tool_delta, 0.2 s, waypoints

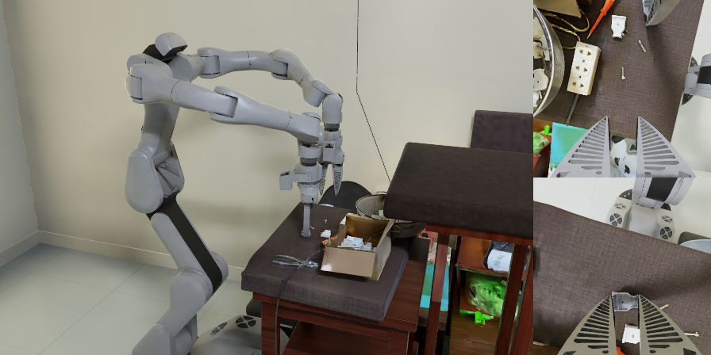R 136 797 1663, 0 100 0, 9 0 100, 40. L 232 736 1863, 0 100 -1, -98 0 19, 45. Camera 823, 0 34 94, 100 0 0

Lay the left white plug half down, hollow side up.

R500500499500500500497 L501500500500500500501
